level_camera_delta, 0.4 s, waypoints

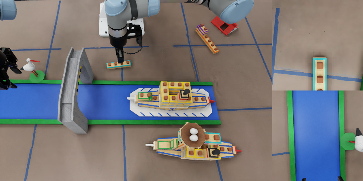R -410 575 305, 1 100 1, 0 -1 100, 57. L -49 714 515, 0 100 0, 17 0 -99, 58. Camera 791, 4 91 42, 100 -5 0

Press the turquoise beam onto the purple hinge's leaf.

R500500500500500500501 L501507502500500500501
